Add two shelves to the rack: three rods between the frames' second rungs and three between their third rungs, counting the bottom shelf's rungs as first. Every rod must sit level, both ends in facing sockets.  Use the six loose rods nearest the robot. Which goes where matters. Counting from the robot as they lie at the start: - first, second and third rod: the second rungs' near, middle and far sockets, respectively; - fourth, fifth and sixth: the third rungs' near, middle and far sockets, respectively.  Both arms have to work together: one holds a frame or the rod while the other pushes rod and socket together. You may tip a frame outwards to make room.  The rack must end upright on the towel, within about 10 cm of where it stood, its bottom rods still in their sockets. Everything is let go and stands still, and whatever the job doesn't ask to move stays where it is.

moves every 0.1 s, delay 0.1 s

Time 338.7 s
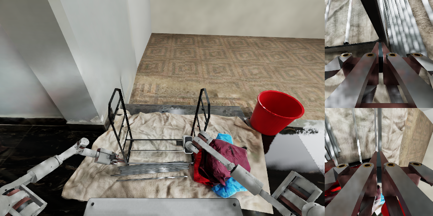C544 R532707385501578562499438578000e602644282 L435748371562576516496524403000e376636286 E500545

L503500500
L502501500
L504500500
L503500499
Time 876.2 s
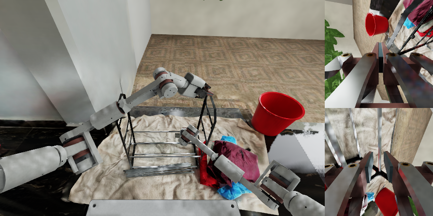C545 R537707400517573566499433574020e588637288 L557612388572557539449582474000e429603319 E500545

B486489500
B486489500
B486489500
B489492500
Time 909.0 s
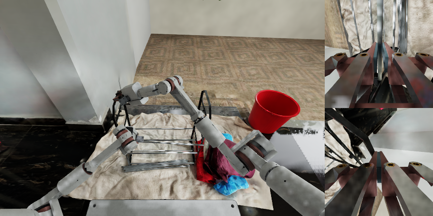C545 R437627391429555544453416528000e558622309 L459689371504590543495544410008e397650281 E500545

R501504499
R501504499
R501504499
R501504500
R501504499
R501504499
R501504499
R502504499
R501504500
R501504500
R501504499
R501504499 L499500500
R501504499 L498499500
R501504499 L497500500
R501504500 L497500500
R501504500
R501504499
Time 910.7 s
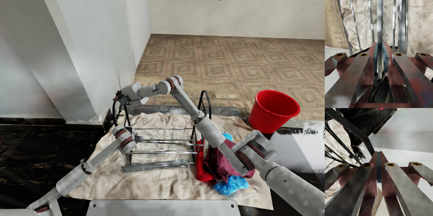C545 R437627391429555543453416528000e558622309 L457689371503590543495544410008e396650281 E500545

R501504499
R501504499
R501504499
R501503500
R501503500
R501504499
R501504499
R501504499
R501504499
R501504500
R501504500
R501504499
R501504499 L499500500
R501504500 L498500500
R501504499 L498500500
R501504499
R501504499
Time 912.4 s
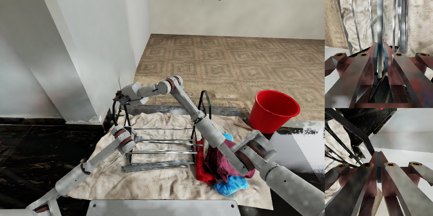C545 R437627391429555543453416528000e558622310 L457689371504590543495544410008e396650280 E500545

R501504499
R501504500
R501503500
R501504499
R501504499
R501504499
R501504499
R501504499
R501504500
R501504500
R501503499
R500500500
R499498501
R498495501
R498493502
R499490501
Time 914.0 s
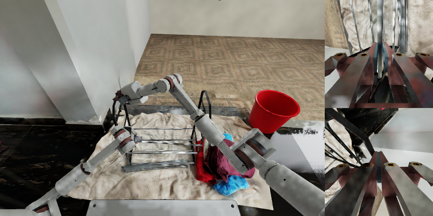C545 R437627392430557543451418529000e557620311 L457689371504590543494544410008e396650280 E500545

R500487500
R501485500
R501489500
R505492498500500500520
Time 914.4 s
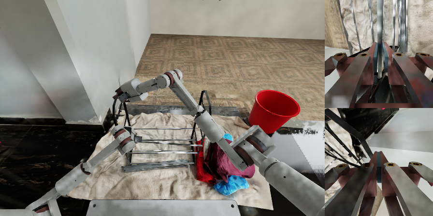C545 R438623392430557543451418529000e557619312 L457689371504590543494544410008e396650280 E500545

R510493496500500500520
R511492497500500501517
R511493497
R510494497
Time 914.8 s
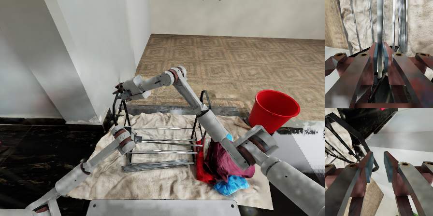C545 R441619390430557543451418529019e559619312 L457689371504590543494544410008e396650280 E500545

R505497499
hold
hold
hold
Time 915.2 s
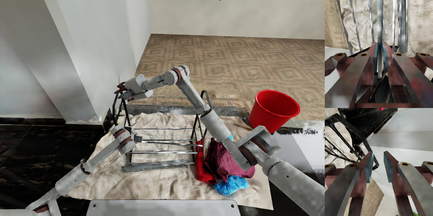C545 R443619389430557543451418529019e561619313 L457689371504590543494544410008e396650280 E500545

R502502499499501499500e501500500
R507507499498503498500e504501500
R514514498496504498500e509504500
R521522496494506497500e514507499
R529529495493509496500e517508499
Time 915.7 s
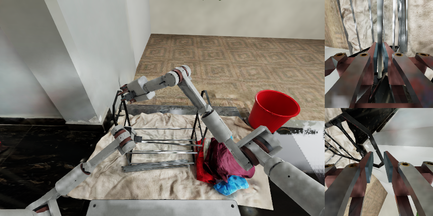C545 R448624388434562543451421538019e564621313 L457689371504590543494544410008e396650280 E500545

R535534493492512495500e521509499
R540539492491514494500e523510498
R545541490491515493500e524510497
R550543487490517493500e527511496
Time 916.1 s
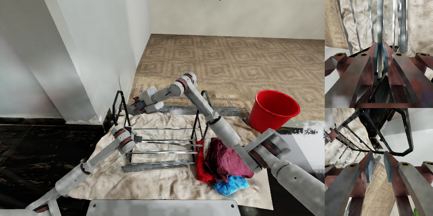C545 R465640385449573546455432558019e573625312 L457689371504590543494544410008e396650280 E500545

R553544485491518494500e529511495
R555543484492519494500e530511494
R558542482493520493500e530510493
R558539480495520493500e529509493
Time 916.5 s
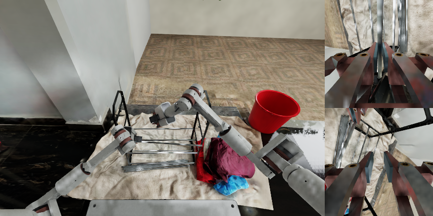C545 R488658378470583548470444578019e585629309 L457689371504590543494544410008e396650280 E500545

R556535479496520494500e529508492
R554531479496519495500e527507492
R551527479497518495500e525506491
R546523480499516496500e522506492
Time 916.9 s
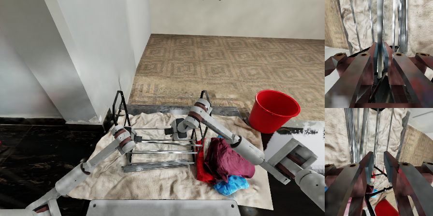C545 R511672369491587548491451587019e596632306 L457689371504590543494544410008e396650280 E500545

R539519482500513497500e520505492
R532515485500511497500e515503494
R523510489500508497500e510502496
R513505494500504499500e506501498
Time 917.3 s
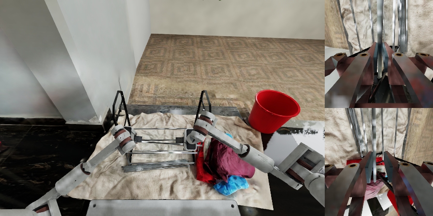C545 R525678362503587549504451587019e603634303 L457689371504590543494544410008e396650280 E500545

R504502498e503501499
R501501499
hold
hold
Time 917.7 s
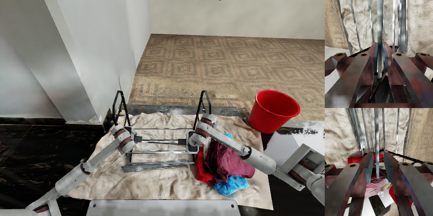C545 R526678361504587549505451587019e604634303 L457689371504590543494544410008e396650280 E500545

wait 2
R501504502
R501508504
R502508504e496510490
R502507503e494511488
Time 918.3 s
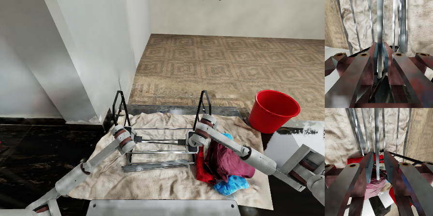C545 R527681363504587549504451587019e604635302 L457689371504590543494544410008e396650280 E500545

R500508501
R500506502
R501505502
R501504502e495507492
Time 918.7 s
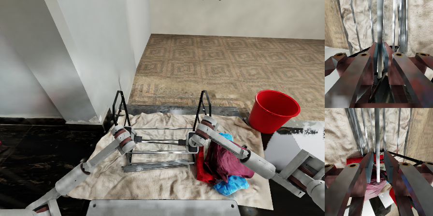C545 R527683364504587549505451587019e604638298 L457689371504590543494544410008e396650280 E500545

R501504502e494508491
R500505500
R500504501
R500504501
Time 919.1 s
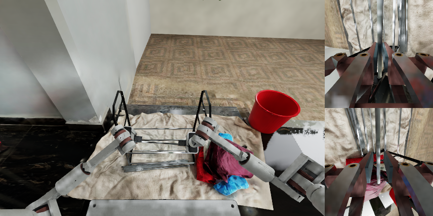C545 R527685364504587549505451587019e603639296 L457689371504590543494544410008e396650280 E500545

R501504501
R501504502
R501504502e496505494
R501504501e495506493
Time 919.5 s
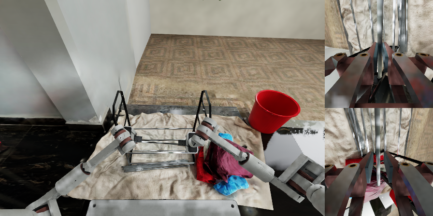C545 R528686365504587549505451587019e603640296 L457689371504590543494544410008e396650280 E500545

R500504501
R500504502
R500504501
R501503501
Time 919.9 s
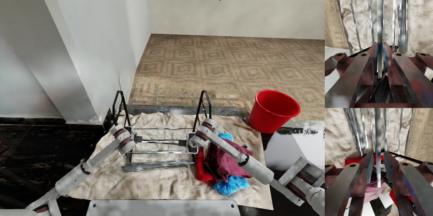C545 R528688366504587549505451587019e602641294 L457689371504590543494544410008e396650280 E500545

hold
hold
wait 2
R500501501500500500495
R500503501500500500495
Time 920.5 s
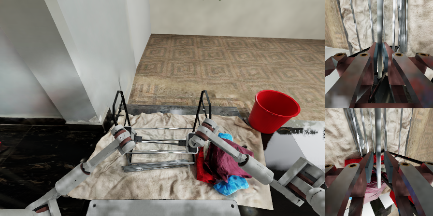C545 R528688366504587549505451587019e602641294 L457689371504590543494544410008e396650280 E500545

R499503502500500500495
R499504502500500500495
R500504502500500499495
R500503502500500499495
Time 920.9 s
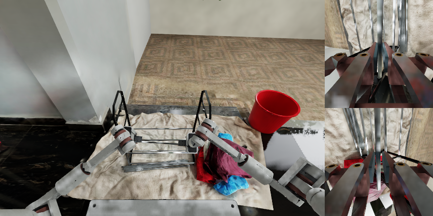C545 R528690367504587549505451587010e602641294 L457689371504590543494544410008e396650280 E500545

R500502502500500500495
R500501501500500500495e498504495
R500501500500500500495e497504495
R500501499500500500495
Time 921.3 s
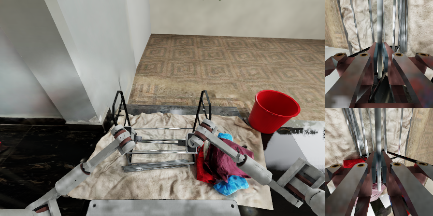C545 R528690368504587549505451587008e601642293 L457689371503590543494544410008e396650280 E500545

R500500500500500500508
hold
hold
L500500500500500499515
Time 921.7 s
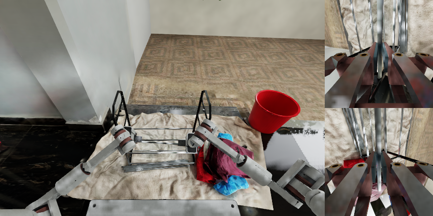C545 R528690367504587549506451587008e601642293 L457689371503590543494544410008e396650280 E500545

L500500500500500499515
L500501500500500500513
hold
hold
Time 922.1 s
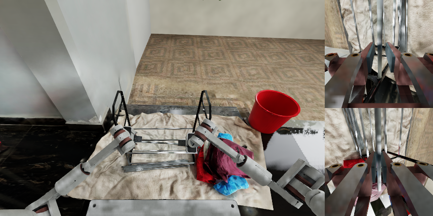C545 R528690368504587549506451587008e601642293 L457689371504590543494544410021e396650280 E500545

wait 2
L500499500
L500498499
L499493497
L499489495
L500489495
L500489495
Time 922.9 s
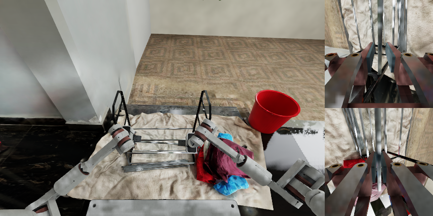C545 R528690368504587549506451587008e601642293 L456685370504590543495544410021e396650280 E500545

L500488494
L500487494
L500486494
L500489496
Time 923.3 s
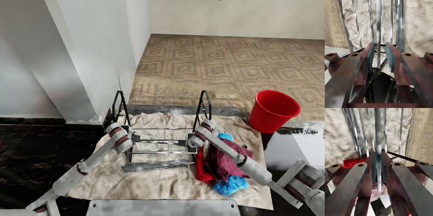C545 R528690368504587549506451587008e601642293 L456680367504590543495543410021e396650281 E500545

L501495498
hold
hold
hold
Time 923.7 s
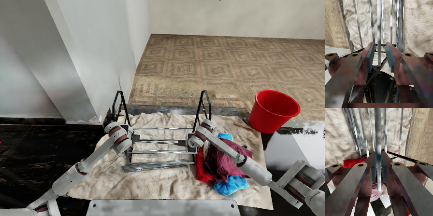C545 R528690368504587549506451587008e601642293 L456679366504590543495544410021e397649283 E500545

L508497505501503499500e501498504
L531487516504510497500e504492516
L560472528507518494500e510483532
L583457535510525493500e514474544
L598444535513530492500e517465552
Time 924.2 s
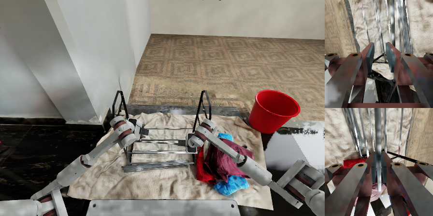C545 R528690368504587549506451587008e601642293 L480668377523585548477553418021e400642293 E500545

L605433529514532491500e519457554
L603426520515531491500e520451553
L595425512516529492500e519448548
L582429505515526493500e518448541
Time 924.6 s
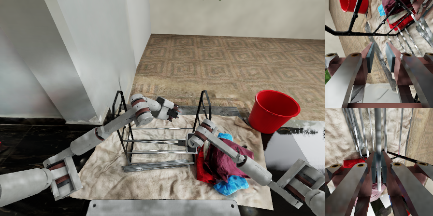C545 R528690368504587549506451587008e601642293 L524639385557568546453573450021e407624313 E500545

L566438500512520494500e516453533
L548452498510514495500e512463523
L527471498506508497500e507477513
L509489500502503500500e503490505
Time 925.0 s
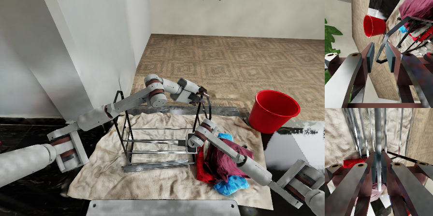C545 R528690368504587549506451587008e601642293 L546618384572557540450582472021e412609324 E500545

L502498501
hold
hold
hold
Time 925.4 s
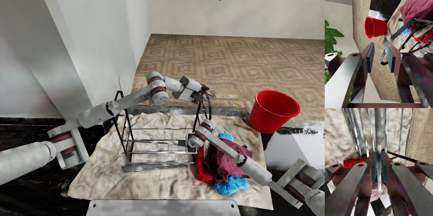C545 R528690368504587549506451587008e601642293 L546618385571558540449582472021e413608325 E500545

hold
L500500499500500500479
L500500500500500500479
L500500500500500500489
hold
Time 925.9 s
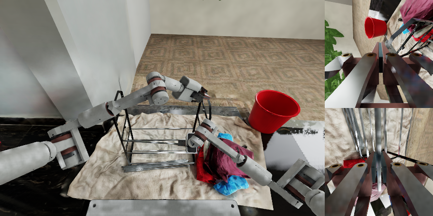C545 R528690368504587549506451587008e601642293 L546618385571558540449582472000e413608325 E500545

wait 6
L503505503
L506508506
L507509506e515514489
L507508505e517516487
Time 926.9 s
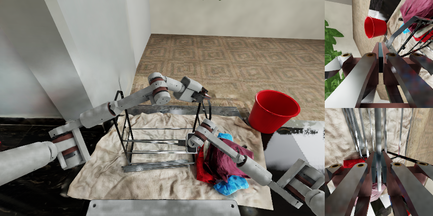C545 R528690368504587549506451587008e601642293 L548620386571558540449582473000e415609324 E500545

L507508504
L505506504
L503506503
L503507503e507509493
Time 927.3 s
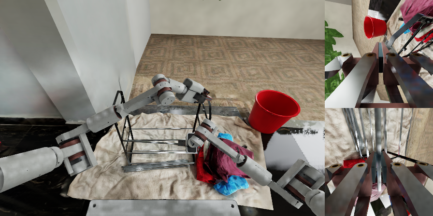C545 R528690368504587549506451587008e601642293 L550623388571558540449581472000e420612321 E500545

L503507503e508509492
L503506501
L502505502
L502505502
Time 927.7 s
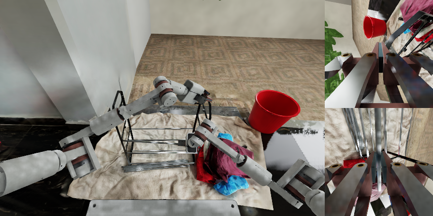C545 R528690368504587549506451587008e601642293 L551626389571558540449581472000e422614319 E500545

L501504501
L500504500
L500504500
L499504500e502507495
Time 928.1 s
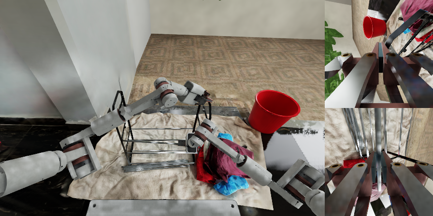C545 R528690368504587549506451587008e601642293 L552627389571558540449582472000e422615319 E500545

L499504499e502507495
L499505498
L499504499
L499504500
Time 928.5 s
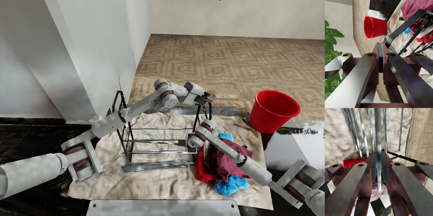C545 R528690368504587549506451587008e601642293 L552627389572557540450582473000e423616318 E500545

L499504499
L498505499
L498506499
L498506499
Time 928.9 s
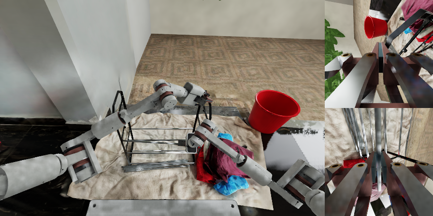C545 R528690368504587549506451587008e601642293 L552627389572556540451583473000e423617317 E500545

L498506499
L499505499
L499504500
L499504500
L499504499
L499504499
L499504500
L499504500
L499504499
L498504499
L498504500
L499504500
L499504499
L499504500
R500500502 L499504500
R500500503500499500500 L499504499
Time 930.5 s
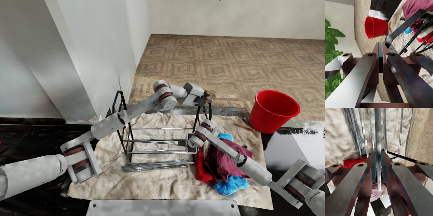C545 R528690368505587549506451587008e601642293 L552627389573556540451583473000e422617317 E500545

R500499503 L499504499
R501499504500499500500 L499504500
R501499504500498500500 L499504500
R501500503 L499504499
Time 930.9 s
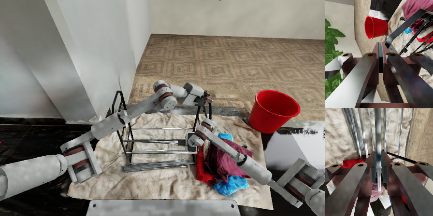C545 R528690369503587549504451587008e601642293 L552627389573556540451583473000e422617317 E500545

R500500503 L499504499
R500499504500499499500 L499504500
R500499504 L499504500
R500500502 L499504499
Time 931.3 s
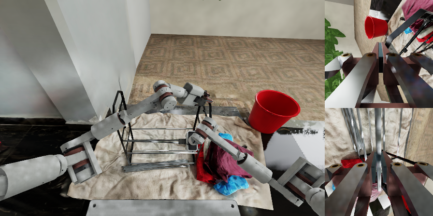C545 R528690370504587549502451587008e602641294 L552627389573556540451583473000e422617317 E500545

L498504500
L498504500
L499504499
L499504500
L499504500
L499504499
L499504499
L499504500
L499504500
L499504500
L499504500
L498504499
R500500501 L498504499
R500500503500499500500 L499504500
R499499504 L499504500
R499499504500499500500 L499504499
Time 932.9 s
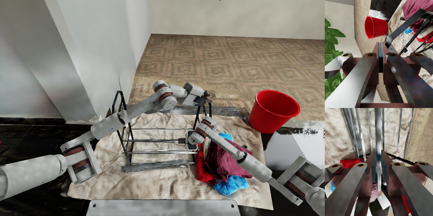C545 R528690371503587549501451587008e602641295 L552627389573556540451583473000e422617317 E500545

R499500503 L499504500
R500500503500499500500 L499504500
L499504499
L499504500
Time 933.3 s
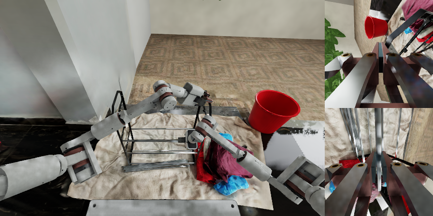C545 R527690372502587549500451587008e602640295 L552627389573556540451583473000e422617317 E500545

L499504500
L499504499
L499504499
L499504500
L498504500
L498504500
L499504499
L499504499
L499504500
L499504500
L499504500
R500500501 L499504500
R500500503500499500500 L499504499
R500500504 L498504499
R500499504500498500500 L498504500
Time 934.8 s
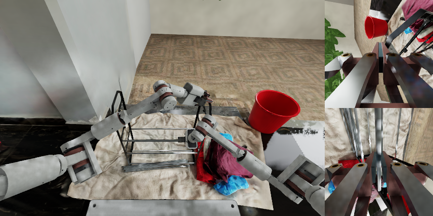C545 R527690373502587549499451587008e602640295 L552627389573556540451583473000e422617317 E500545

R500500502 L499504500
L499504500
L499504499
L499504499
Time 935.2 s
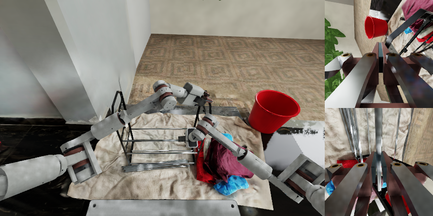C545 R527690374501587549498451587008e602640296 L552627389573556540451583473000e422617317 E500545

L499504500
L499504500
L499504500
L499504500
L499504499
L498504499
L498504500
L499505500
L499504500
R501500500 L499504500
R502500500 L499504499
R503500500 L499504499
R503500500 L499504500
R502500500 L498504500
L499504499
